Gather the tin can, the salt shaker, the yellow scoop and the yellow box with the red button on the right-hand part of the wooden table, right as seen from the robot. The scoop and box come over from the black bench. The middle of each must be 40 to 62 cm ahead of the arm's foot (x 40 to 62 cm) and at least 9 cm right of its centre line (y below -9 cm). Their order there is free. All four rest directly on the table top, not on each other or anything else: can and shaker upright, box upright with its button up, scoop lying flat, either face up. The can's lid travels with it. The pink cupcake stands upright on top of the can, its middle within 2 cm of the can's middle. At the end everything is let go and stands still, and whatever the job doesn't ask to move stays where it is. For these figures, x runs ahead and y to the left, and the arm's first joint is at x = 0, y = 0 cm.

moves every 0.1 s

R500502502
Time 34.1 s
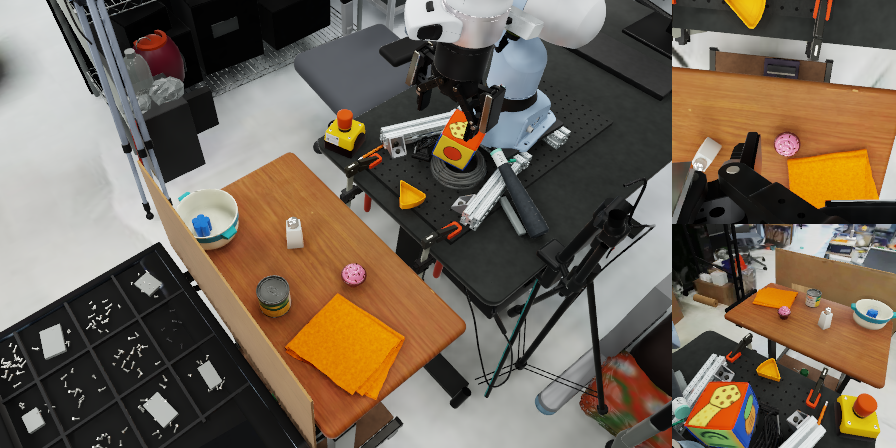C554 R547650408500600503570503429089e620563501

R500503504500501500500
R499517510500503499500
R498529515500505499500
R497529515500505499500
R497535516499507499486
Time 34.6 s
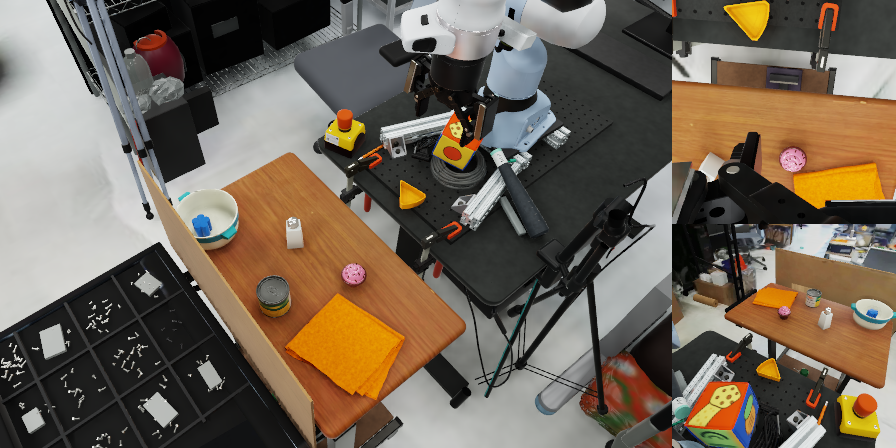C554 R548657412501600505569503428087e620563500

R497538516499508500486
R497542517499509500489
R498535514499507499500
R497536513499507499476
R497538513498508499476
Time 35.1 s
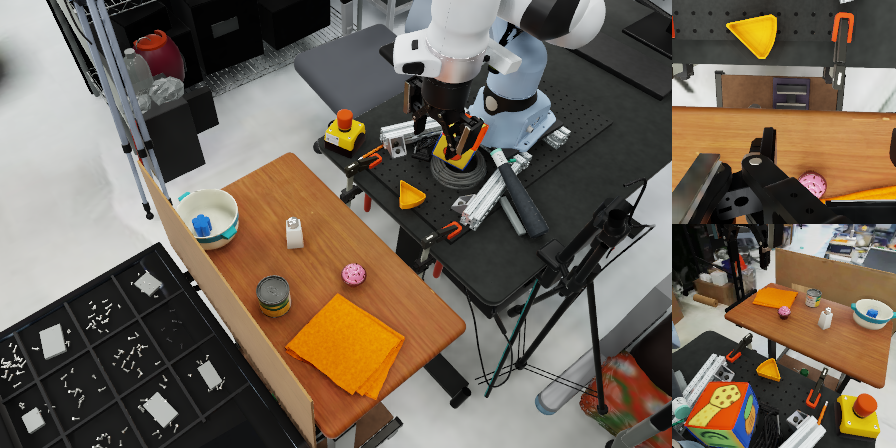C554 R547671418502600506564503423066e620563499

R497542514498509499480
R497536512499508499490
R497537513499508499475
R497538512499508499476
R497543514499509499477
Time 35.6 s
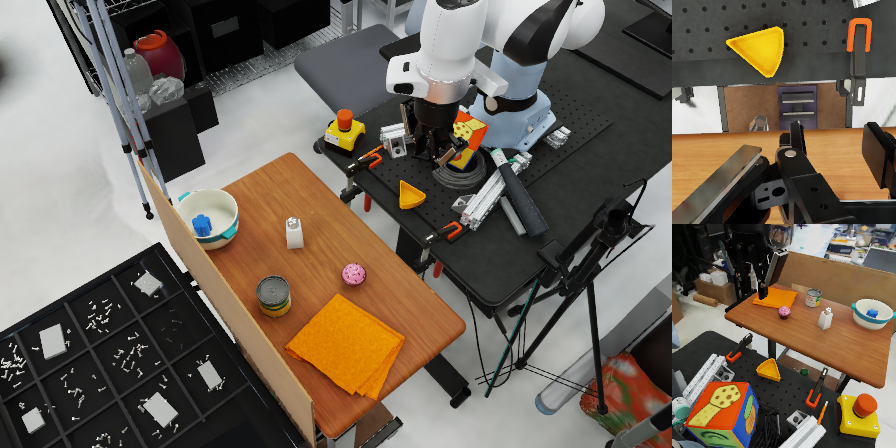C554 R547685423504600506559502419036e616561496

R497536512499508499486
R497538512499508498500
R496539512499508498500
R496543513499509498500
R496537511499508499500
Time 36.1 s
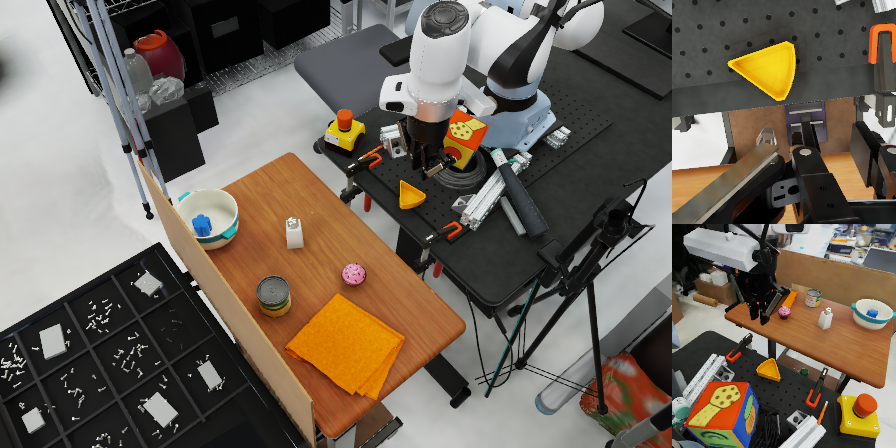C554 R546700428506600505553501415027e609560490

R497539512500508498500
R496539511500508499500
R496538512500508499500
R496534511500507499500
R496529509500506499500
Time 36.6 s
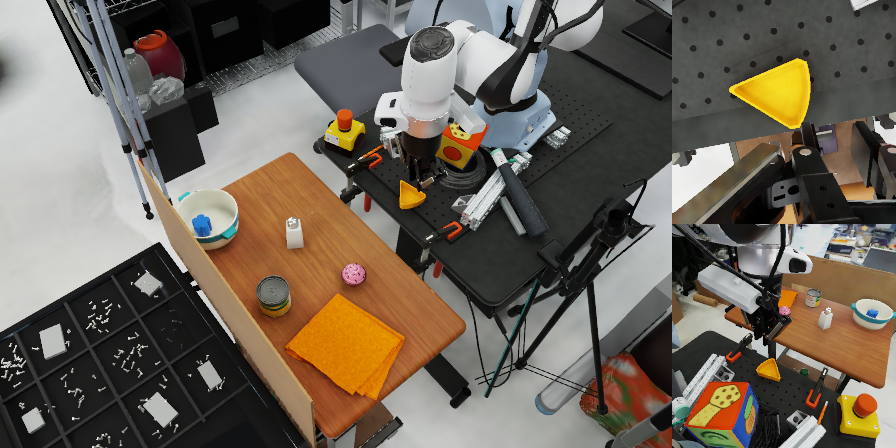C554 R547713432509600505547500412027e599560482

R495524507500506500500
R495521506500505500500
R495517506500504500500
R495515506501503500500
R495512506501503501500
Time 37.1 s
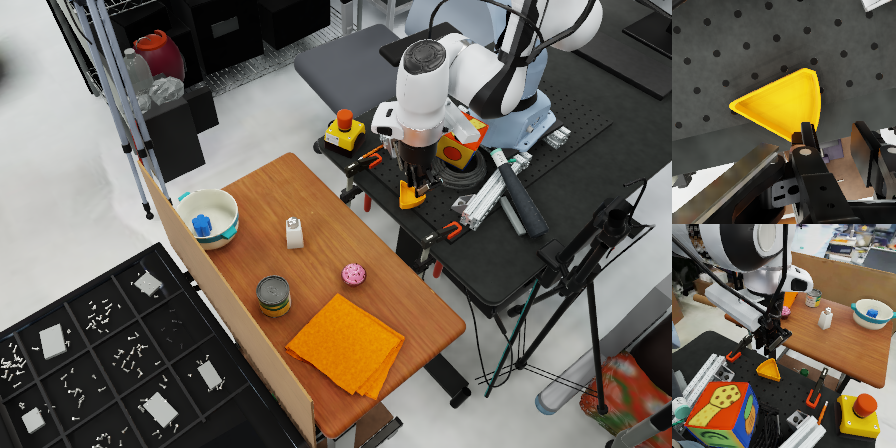C554 R547720433510599504544499410027e591561477

R494511505500503501500
R494510504500503501500
R495511504500503501500
R495508503
R495505503
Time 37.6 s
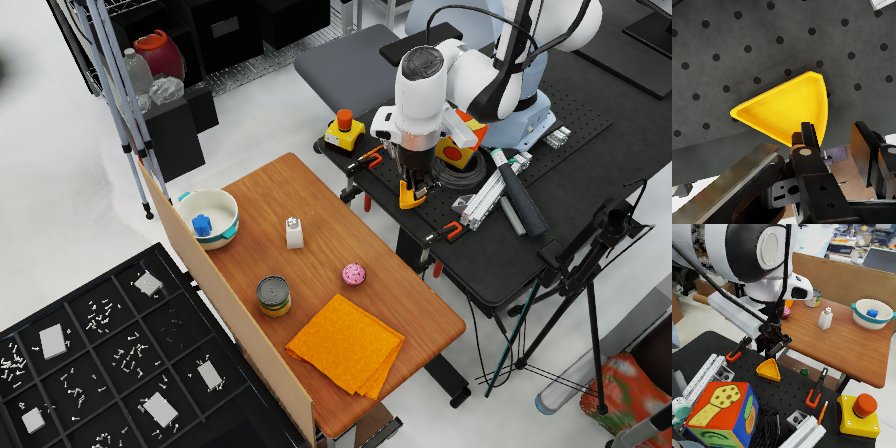C554 R547723434510599504542499409027e588561475

R495503502
R494501502
R494500502
R494500502
R495500502
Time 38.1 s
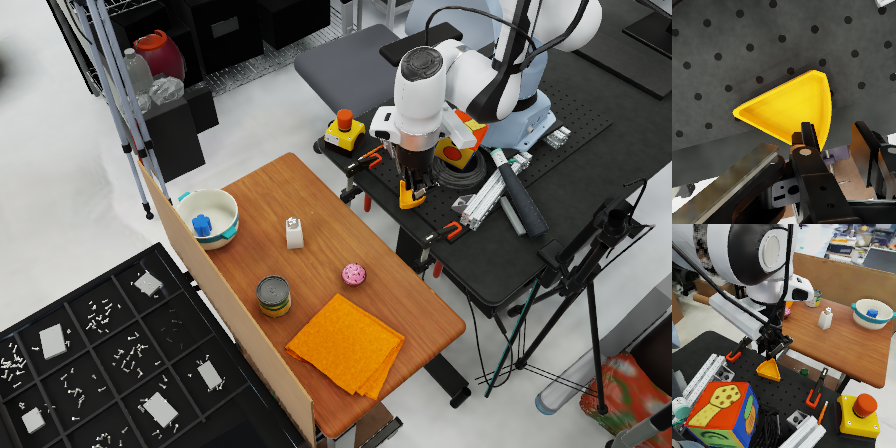C554 R546723435510599504541500409027e587562475

R497500501
hold
hold
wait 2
R502504499
R504509499500501500500
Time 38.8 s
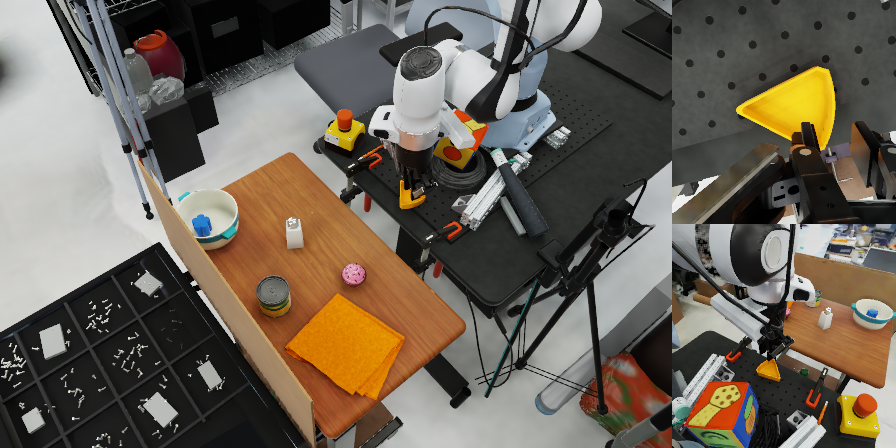C554 R545724435509599504540500409027e586562474

R507517498
R510523498500502499500
R510525499
R508524500
R505520500
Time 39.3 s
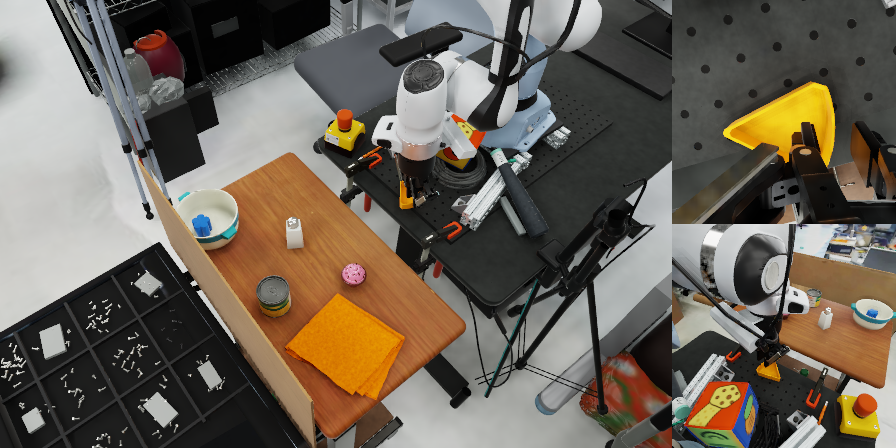C554 R547731435510599504539500408027e579564470

R503515500
R501509499
R501505498
R500501497
R501500497
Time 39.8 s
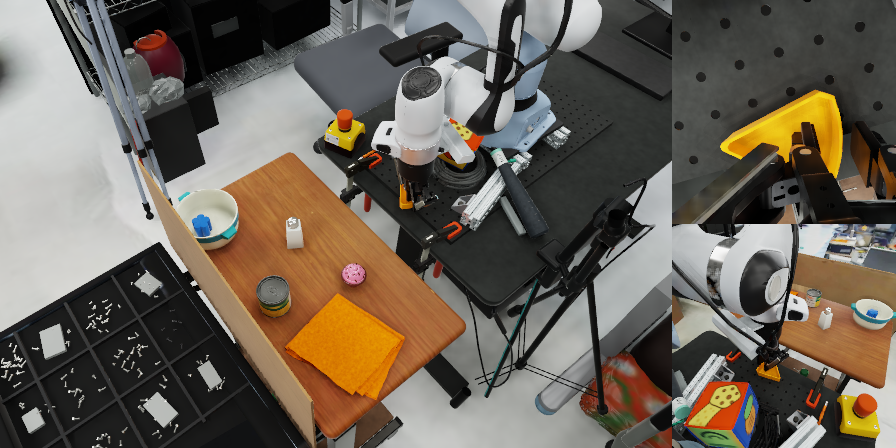C554 R548734435510599504538499408027e575566467

R501499498500500501473
R501499498501500501473
R502499498501500501477
R501499499500500500487
hold
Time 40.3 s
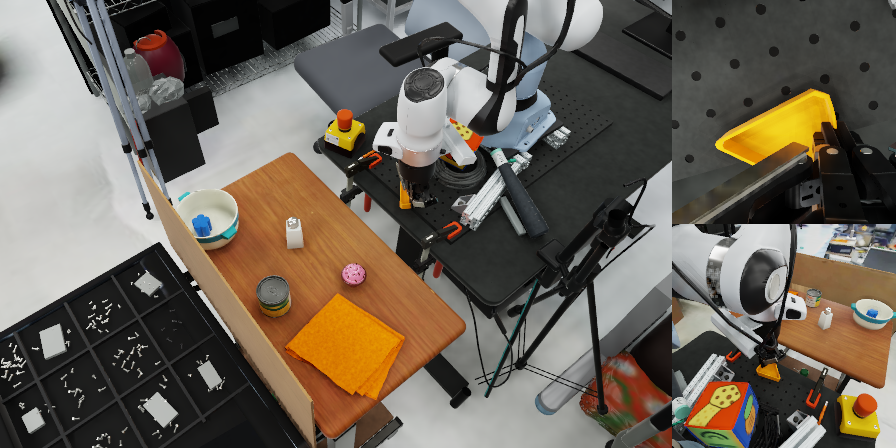C554 R548734434509599504539500408002e575566467

hold
hold
hold
hold
hold
hold
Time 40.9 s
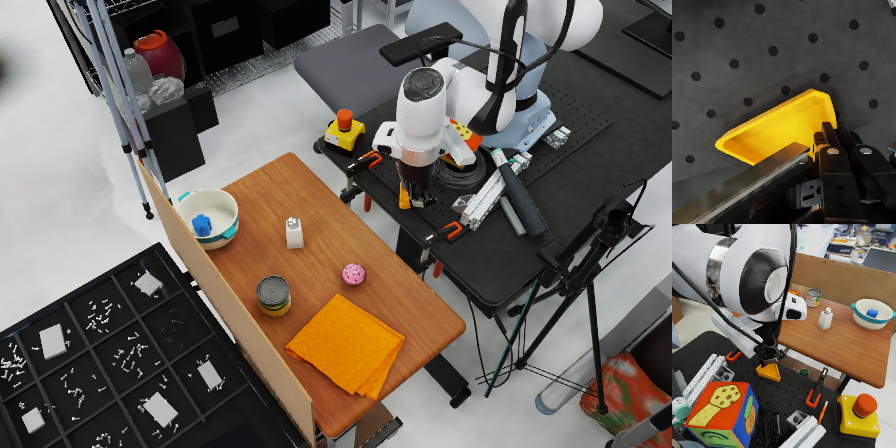C554 R548734434510599504538500407001e575566467

hold
R501494501
R500488501
R500475501
R500462501
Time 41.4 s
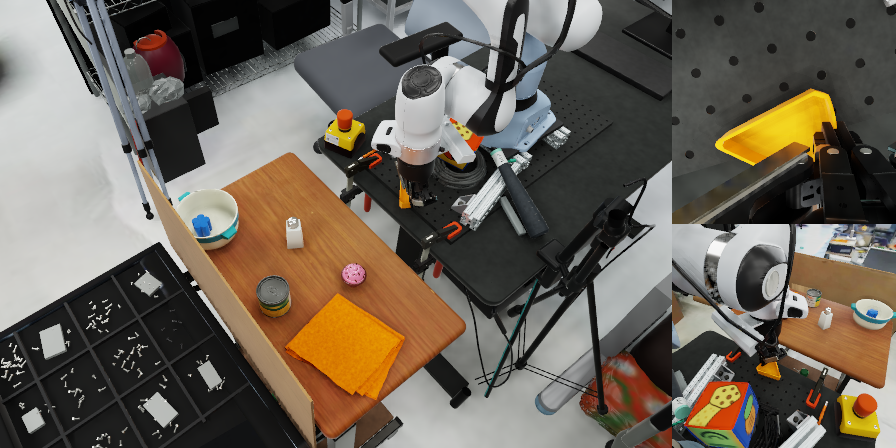C554 R548732434511599503538499408001e577565468

R500460502
R500462502
R502473505
R504484506
R505492506
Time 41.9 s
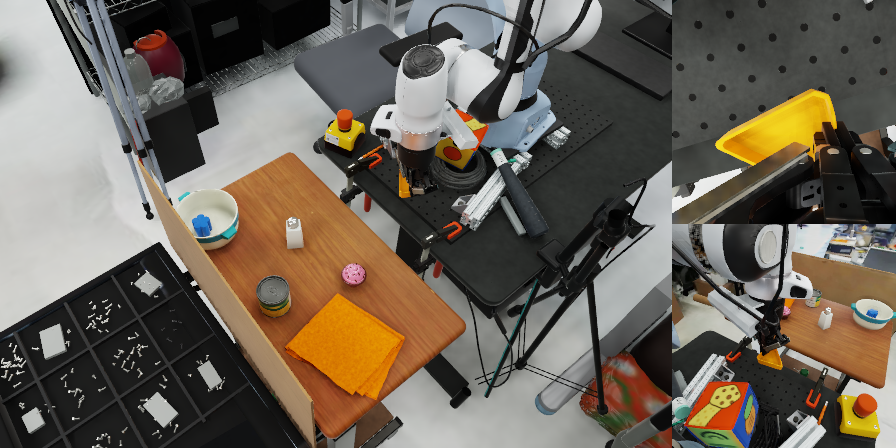C554 R546722433510599503538499408001e589561475

R505496505
R504498503
R504498503
R503497502
R502497501
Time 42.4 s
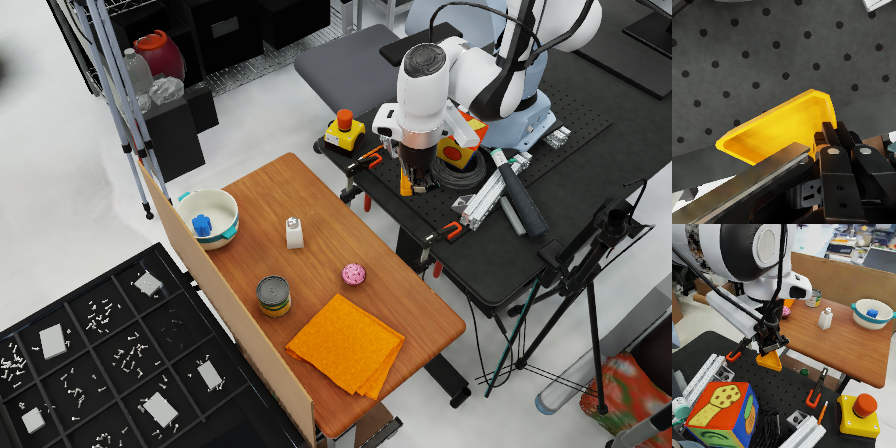C554 R547722434510599504538500408001e590561476

R501498500
hold
hold
hold
R497495499
R494490499
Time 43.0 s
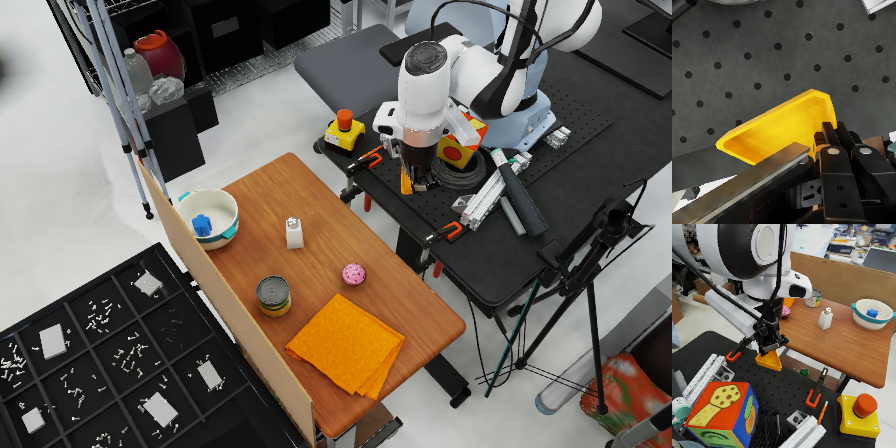C554 R547721435510599504538500408001e591561477

R479486499
R465484498
R458485499
R451491500
R447496502
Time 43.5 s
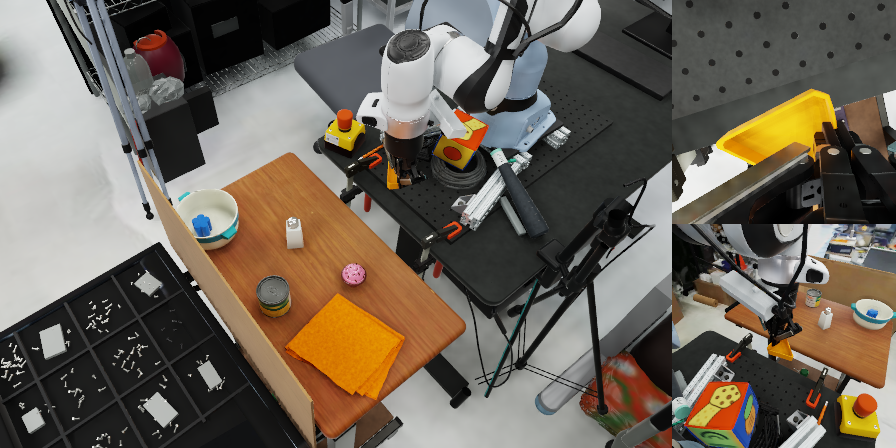C554 R538715433509600503538499407001e592560479

R444501502
R454506502
R453510502502499499499
R451513502502498498499
R446514502502498498499
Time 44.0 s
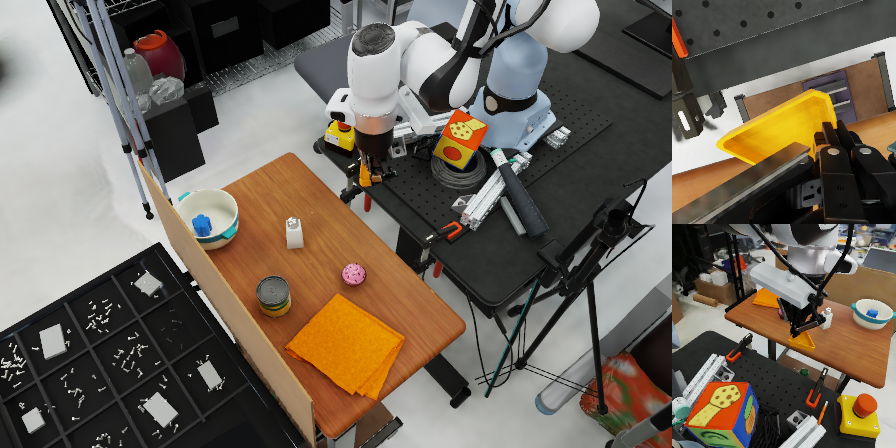C554 R523713433509600502538499407001e585562477

R453514502502499498499
R451516503503499499499
R449517503503499499499
R444517503503499499499
R452517503
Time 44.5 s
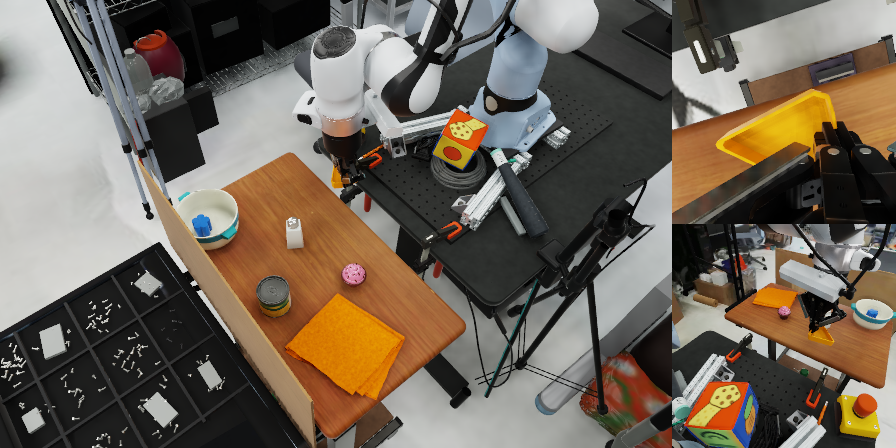C554 R508714432509600502537499407001e575565473

R451519504
R449521504502498499499
R444521505
R452520506502499499499
R451522506503499499499
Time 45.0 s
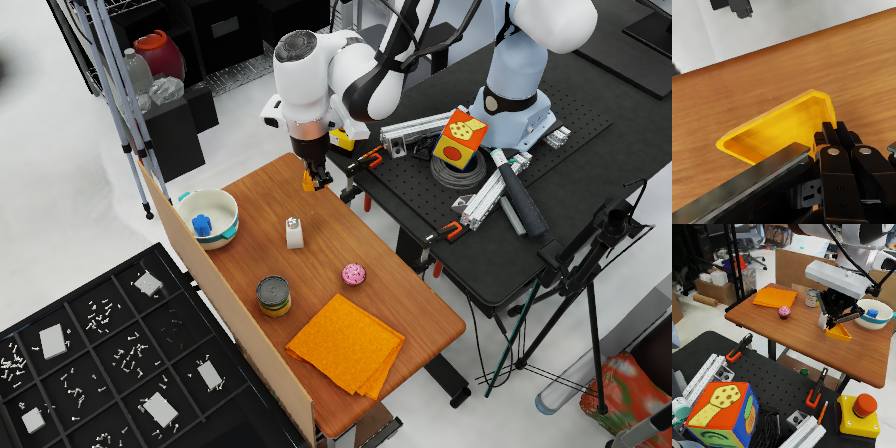C554 R493715432509600502538498407001e565570471

R450524505503499499499
R445526505503499499499
R453525506503499499499
R453528507503499499499
R456529507503498499499
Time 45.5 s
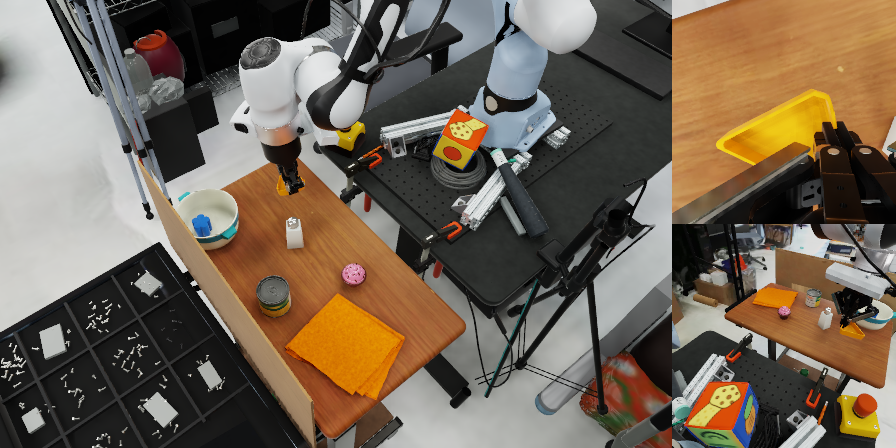C554 R479719431509600502537498407001e556576468

R457529506503498499499
R462528507503498499499
R468529507503499500499
R474529508
R479529508
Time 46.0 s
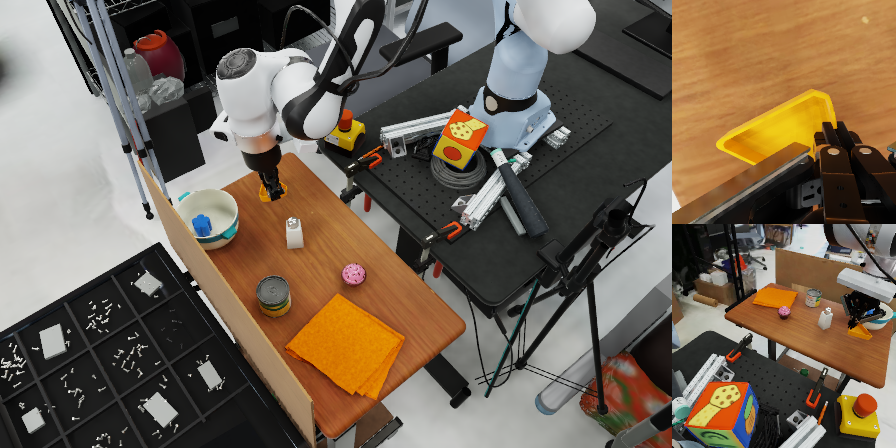C554 R470723430510600502537498407001e549582466

R482527509503499500499
R483526509503498500499
R485523509
R487523510
R489524510
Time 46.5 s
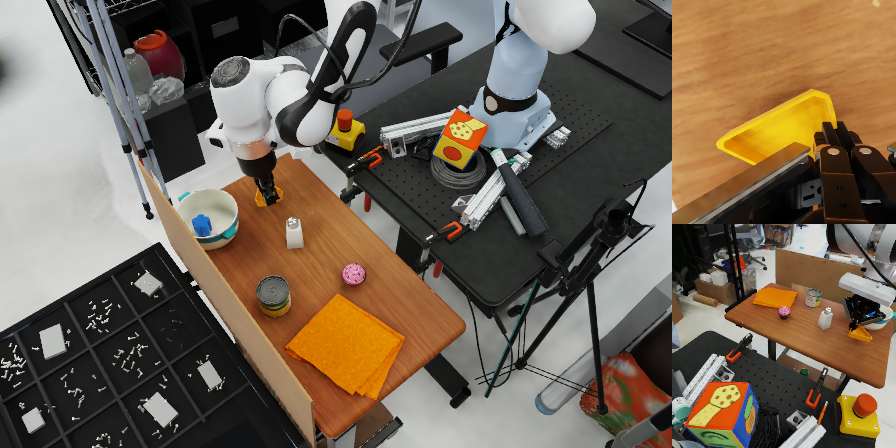C554 R467727430510599502538498407001e546585465

R491524510
R491522510
R490520510
R490518510
R490517510
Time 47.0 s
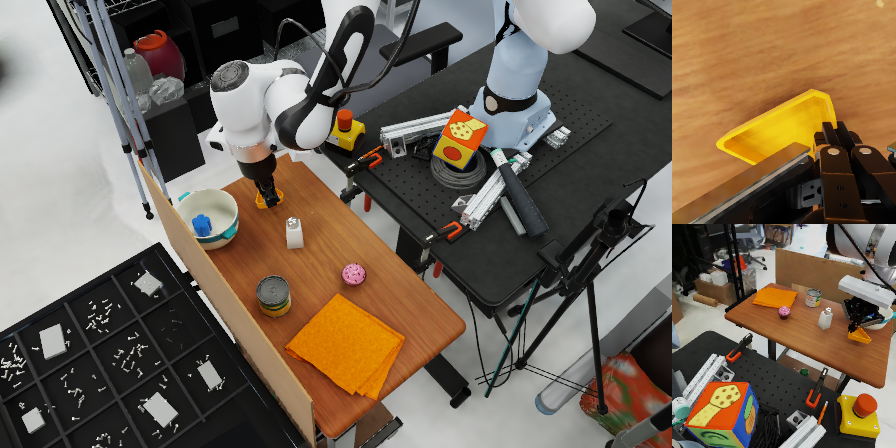C554 R468728430511599502538498407001e545586465

R490517510
R490517510
R491515508
R493512505
R496506501
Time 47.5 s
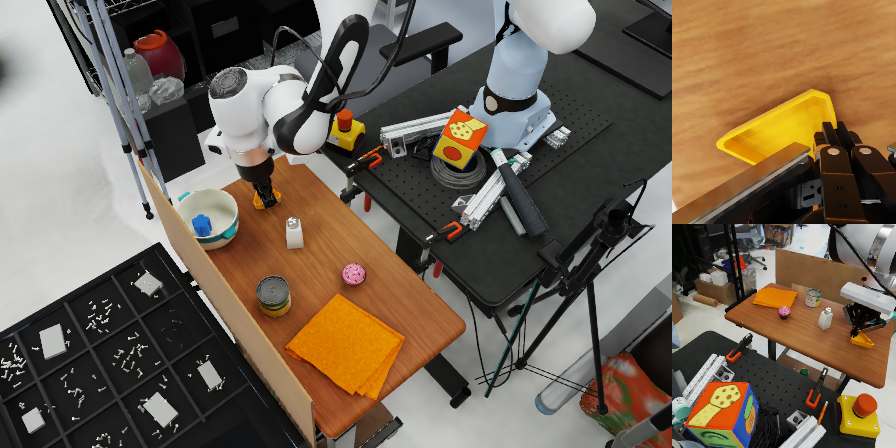C554 R465733433510599505539500408001e543589464

R498501499
R499498499
R501498499
R502498500
R502498500
R502498500
R502498500
R502498500
R502498500
R502498500
R502498500
R502498500
R502498500
R502498500
R502498500
R502499500
R502499500
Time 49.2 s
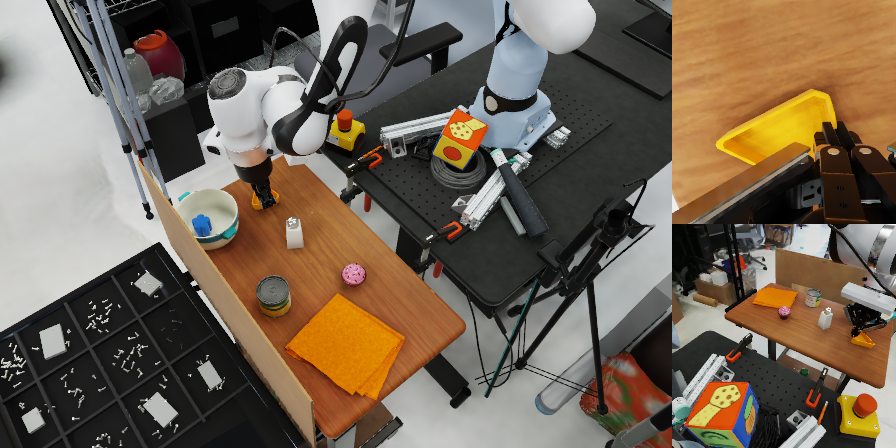C554 R465733433509599505539500408001e542589464

R502500500500501500520
R502500500500501500520
R501500499500501500517
R500500499500501500507
hold
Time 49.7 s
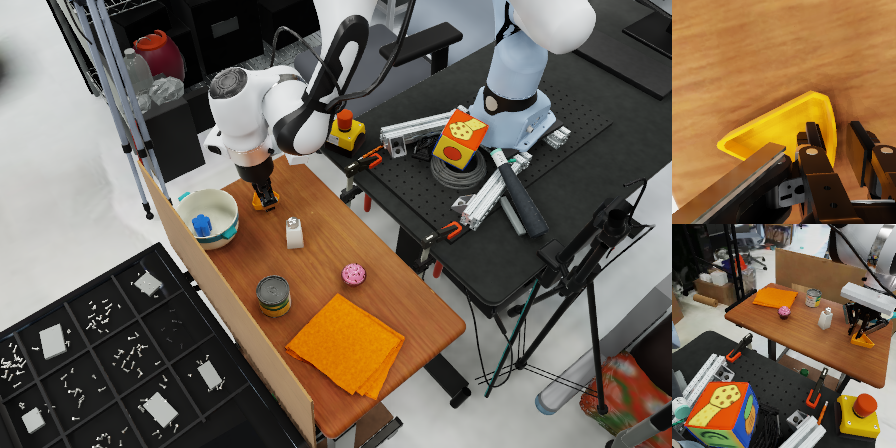C554 R465732433510599505539501408020e542589464

hold
hold
hold
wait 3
R499494500
R499488500
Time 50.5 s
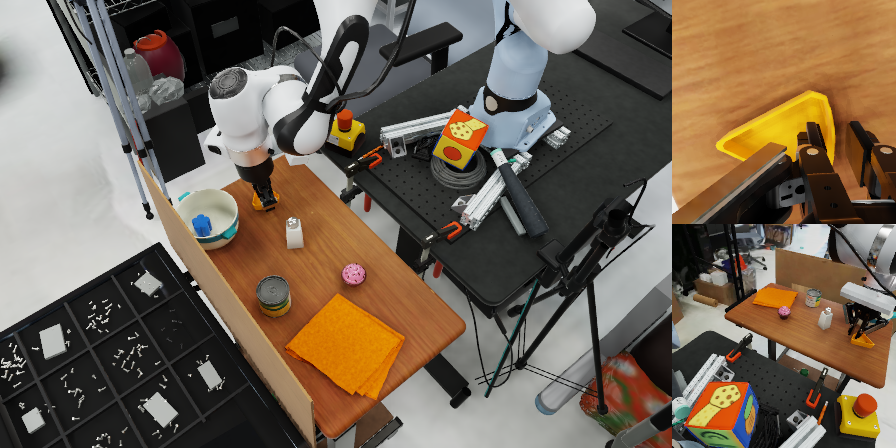C554 R465732432509599505538501408020e543588464

R501470498499502501500
R503454497499505501500
R514441488499509502525
R524434479499512502525
R533444471499512502539
